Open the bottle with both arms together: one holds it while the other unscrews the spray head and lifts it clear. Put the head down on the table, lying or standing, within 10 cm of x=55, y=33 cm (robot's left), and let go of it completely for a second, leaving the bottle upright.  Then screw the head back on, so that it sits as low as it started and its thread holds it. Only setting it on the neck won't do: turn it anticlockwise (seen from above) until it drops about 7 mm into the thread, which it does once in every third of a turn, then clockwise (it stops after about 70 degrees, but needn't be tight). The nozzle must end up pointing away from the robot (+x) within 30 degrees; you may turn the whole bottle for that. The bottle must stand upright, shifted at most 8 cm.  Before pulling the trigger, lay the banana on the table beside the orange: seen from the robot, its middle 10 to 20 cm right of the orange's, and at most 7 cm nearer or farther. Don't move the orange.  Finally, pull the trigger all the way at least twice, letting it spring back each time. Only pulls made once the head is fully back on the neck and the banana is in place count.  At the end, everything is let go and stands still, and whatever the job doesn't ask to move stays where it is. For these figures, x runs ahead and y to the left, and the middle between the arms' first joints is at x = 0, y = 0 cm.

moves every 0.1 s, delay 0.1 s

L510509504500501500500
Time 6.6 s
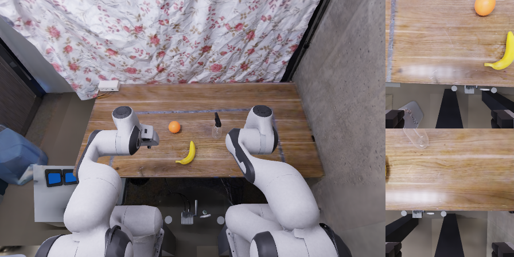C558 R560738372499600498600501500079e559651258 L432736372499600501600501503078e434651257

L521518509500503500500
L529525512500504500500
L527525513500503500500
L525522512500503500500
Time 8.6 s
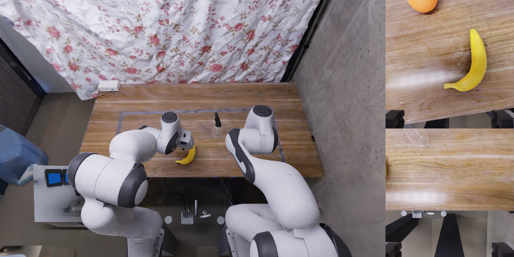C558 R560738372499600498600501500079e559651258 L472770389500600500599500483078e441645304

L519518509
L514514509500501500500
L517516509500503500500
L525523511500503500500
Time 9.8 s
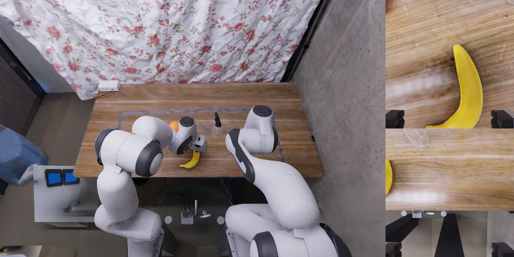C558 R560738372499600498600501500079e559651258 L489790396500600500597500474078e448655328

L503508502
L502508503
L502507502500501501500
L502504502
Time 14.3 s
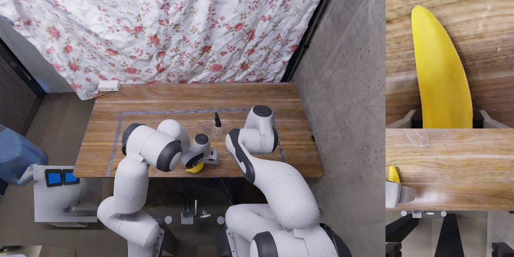C558 R560738372499600498600501500078e559651258 L505808385500600500599500485035e462666337

L491476524499489500490
L493492522499491500490
L494496524499491500490
L494496527500489500490
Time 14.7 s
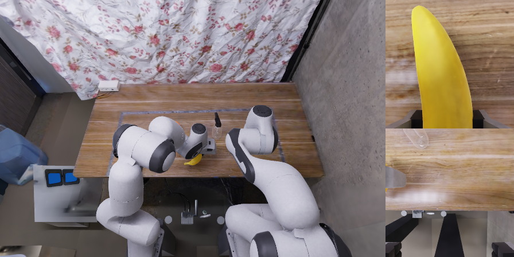C558 R560738372499600498600501500078e559651258 L502800394500600500600500499035e457662335

L491496533500488500490
L490496534500488500490
L493497531499488500490
L493496531500488500490
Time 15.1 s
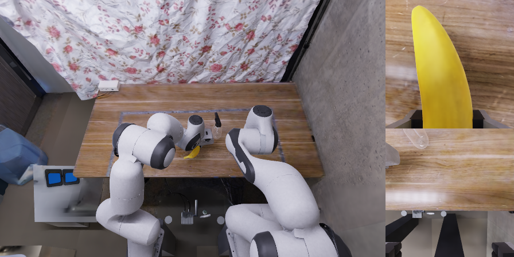C558 R560738372499600498600501500078e559651258 L498798406500600500599500515035e456664338

L492496533500488500490
L492496533500487500490
L493497529499488500490
L495498531499487500490
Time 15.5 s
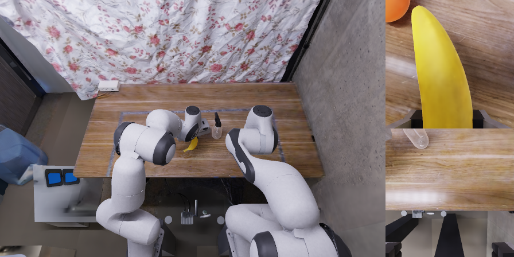C558 R560738372499600498600501500078e559651258 L494796419500600500594500533035e456667342

L497498532499485500490
L498499525500489500490
L501500526500490500490
L503501529500487500490
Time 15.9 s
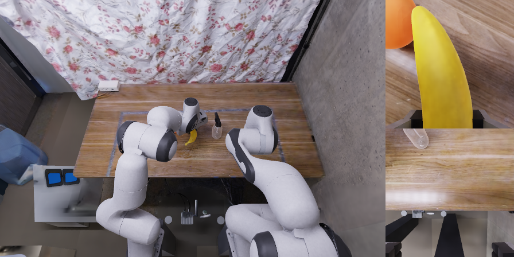C558 R560738372499600498600501500078e559651258 L493796432500600500586500552035e457673347

L502501525499492500490
L507504523499493500490
L513506524500489499490
L516508532500488500490
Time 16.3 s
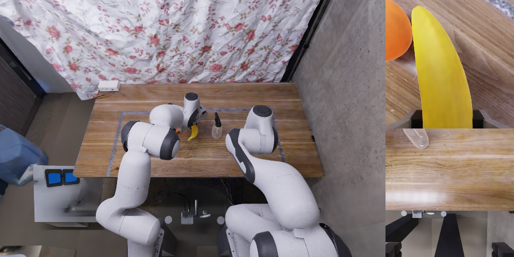C558 R560738372499600498600501500078e559651258 L494796441500600500578500562035e459678351

L518512530499488501490
L518513524500487500490
L517512520500489500490
L510508512500494500490
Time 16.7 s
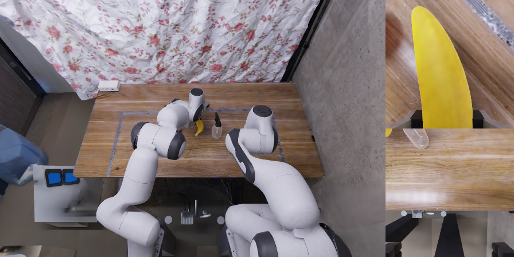C558 R560738372499600498600501500078e559651258 L501801452500600500566500575035e463689356

L504509507
L502511503
L502515502
L503512503
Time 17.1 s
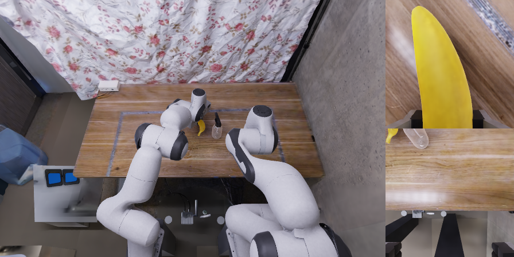C558 R560738372499600498600501500078e559651258 L503806454500600500563501577035e465695358

L503507503
L503506502
L502507502
L502507501
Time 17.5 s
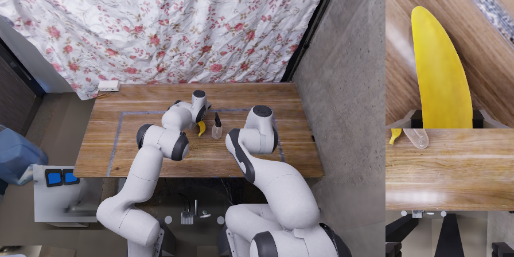C558 R560738372499600498600501500078e559651258 L503809455500600500563500577035e466698359

L502507502
L502504502
L502502501
hold
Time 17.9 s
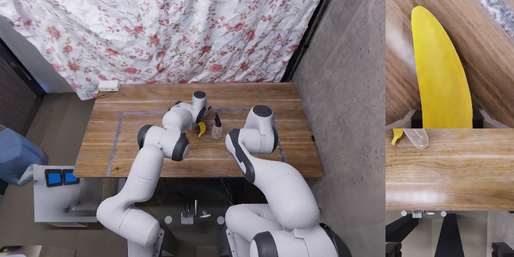C558 R560738372499600498600501500078e560650259 L504811455500600500563500577035e466700360

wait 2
R500507508498494504500 L501501500500499500522
R499513516496488508500 L501501500500499500522
R499518524495486511500 L500492500500500500521
R499517525496486512500 L499484500
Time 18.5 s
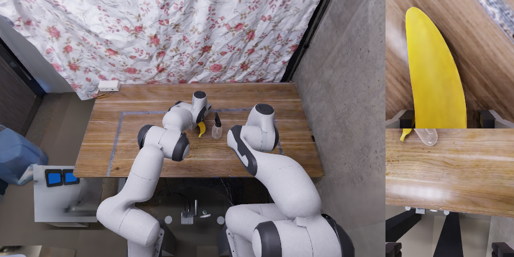C558 R560742375493600494599508511078e561648265 L504811455500600500563500578055e466700360

R498515522498486513500 L499470500
R499515522498487513500 L499464499
R499516523499487513500 L500463498499501500500
R498516523500487514500 L500463497499503500500
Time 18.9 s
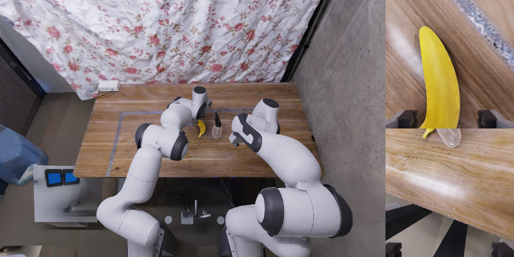C558 R559749384477597487592526530078e564645283 L504800456500600500563500578054e465694358

R499509514500493509500 L500477498
R500509513501493509500 L502481496500503500500
R498511516503490511500 L504482495500504500500
R499518523504489515500 L506470494501508500500
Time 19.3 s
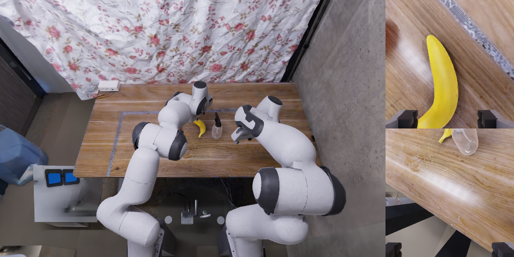C558 R558753390465592485582538543078e564644296 L505791455500600499566500575054e464688355

R500519525504489514500 L505464494500511501500
R498515523506490514500 L505466493500512501500
R499514522507490514500 L506467493500512500500
R500510513504494509500 L504478495500507500500
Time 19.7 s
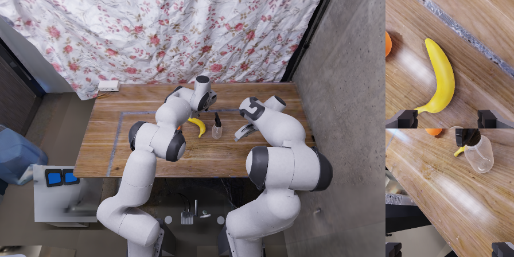C558 R558760399450585485565549558078e563647311 L508777452500600500577500563054e463681351

R500510515505495509500 L502478495499507500500
R498510518508493511500 L503477496500510500500
R499516523510492514500 L506469495500509500500
R501520523511492513500 L505468494500506501500
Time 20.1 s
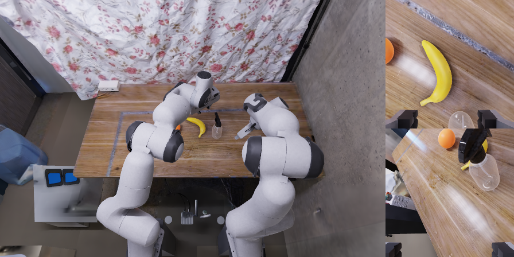C558 R558765406439578487551551569078e562650321 L511768451501600500585500553054e462677349

R499516524512493513500 L509481491500505501500
R499515522513494513500 L514488488500504500500
R499517523513494512500 L519494482500507500500
R499518523514495512500 L519497481500511501500
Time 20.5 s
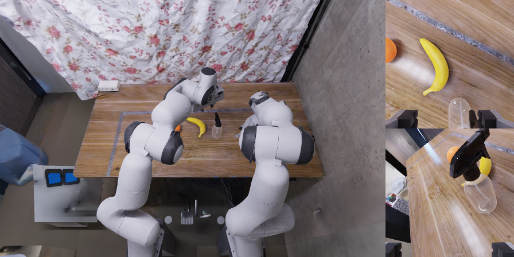C558 R557772415427568493535546582078e562657335 L516760446500600499589500546054e462673345

R499516523514496511500 L522500479500512501500
R499515522515496511500 L525500479501511500500
R499510513509498506500 L515499486501507500500
R496510511508498506500 L513499486501506500500
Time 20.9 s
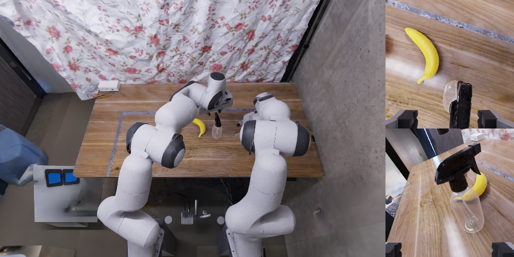C558 R557778423418557501523533591078e565664344 L526761438500600499595500531054e464671342

R495509511511498506500 L514500486500507500500
R496511511510499506500 L517499485500507500500
R496515508510499506500 L508498493
R493510508511499506500 L497498501
